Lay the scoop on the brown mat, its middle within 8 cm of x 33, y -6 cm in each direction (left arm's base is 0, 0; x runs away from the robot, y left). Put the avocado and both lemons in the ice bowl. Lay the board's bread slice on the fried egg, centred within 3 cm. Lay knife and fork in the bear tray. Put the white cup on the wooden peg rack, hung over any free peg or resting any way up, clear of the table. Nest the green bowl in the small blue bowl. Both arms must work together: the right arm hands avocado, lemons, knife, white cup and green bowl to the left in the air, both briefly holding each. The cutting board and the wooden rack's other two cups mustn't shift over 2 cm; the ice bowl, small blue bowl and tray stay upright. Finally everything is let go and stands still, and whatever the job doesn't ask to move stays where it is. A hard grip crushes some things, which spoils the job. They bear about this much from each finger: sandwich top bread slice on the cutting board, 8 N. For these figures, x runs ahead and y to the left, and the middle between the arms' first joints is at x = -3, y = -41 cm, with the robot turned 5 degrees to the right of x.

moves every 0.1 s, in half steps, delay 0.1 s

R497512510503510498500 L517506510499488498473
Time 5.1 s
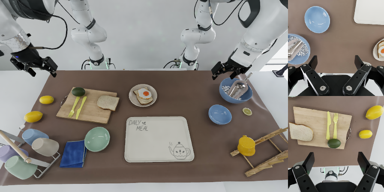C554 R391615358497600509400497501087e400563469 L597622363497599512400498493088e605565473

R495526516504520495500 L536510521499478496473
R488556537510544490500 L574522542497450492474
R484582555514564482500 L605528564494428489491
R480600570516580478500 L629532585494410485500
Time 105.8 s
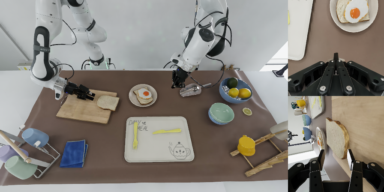C554 R422683378589544486457590507050e395566461 L540661380477597502479493598000e601563485

L306528468497526530500
L303528468497526530500
L303530468496526531500
L302530466496526531500
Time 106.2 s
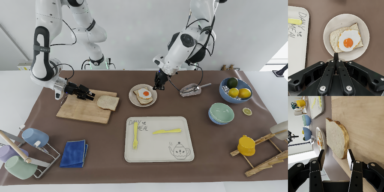C554 R422683378589544486457590507050e395566461 L508663379464593503493494600000e592566473

L302530466496526531500
L302530463496526528500
L302532463496524528500
L301532462496524531500
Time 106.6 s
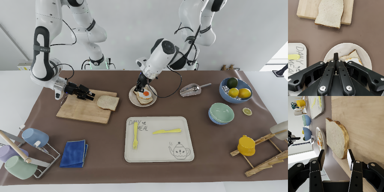C554 R422683378589544486457590507050e395566461 L483666378455589505504497600000e583572464

L327546463496520528500
L352558463498518524500
L395574464499512518500e450582420
L425584466499508516500e463574430
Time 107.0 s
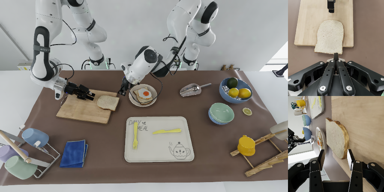C554 R422683378589544486457590507050e395566461 L461672377448585508513499599000e574581454

L457584470500506513500
L480578470500504510500
L494552472499502508500
L496526475499502508500
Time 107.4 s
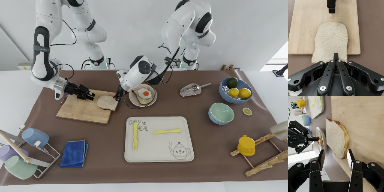C554 R422684378589544486457590507050e395566461 L456684376446584509515499599000e570588449

L496510478499502508500
L497502480499502508500
L498502481500502507500
L498506481500502507500
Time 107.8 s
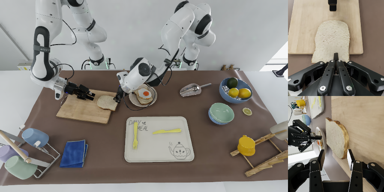C554 R422684378589544486457590507050e395566461 L456684375446584508515500599000e570589447

L498506484500502507500
L496508488
L495506494
L494502499
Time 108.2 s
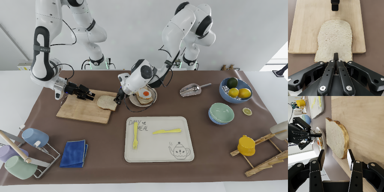C554 R422684378589544486457590507050e395566461 L456685373444582509516500599000e570590446

L494498502
L497496502
hold
hold
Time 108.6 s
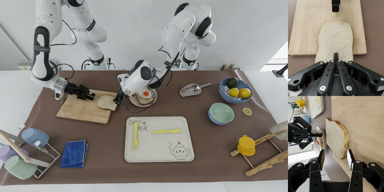C554 R422684378589544486457590507050e395566461 L455685373443582509516500599000e570591445

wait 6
L507516502
L508532504
L510538503
L508542504
L507538502
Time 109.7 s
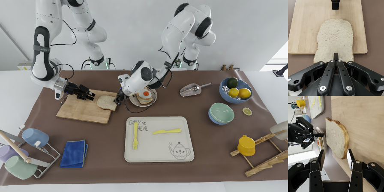C554 R422684378589544486457590507050e395566461 L456689373443582509515500599000e570591445

L504532502
L503522500
L501516502
L501512502
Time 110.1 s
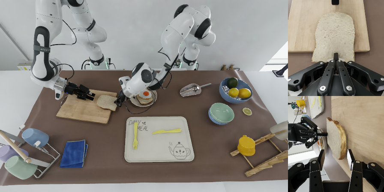C554 R422684378589544486457590507050e395566461 L456691373443582509515500599000e569592444

L501510502
L501510502
L501510502
L501508502
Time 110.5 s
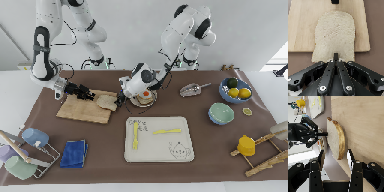C554 R422684378589544486457590507050e395566461 L456692373443582509516500599000e569592444

L500504503
hold
hold
hold
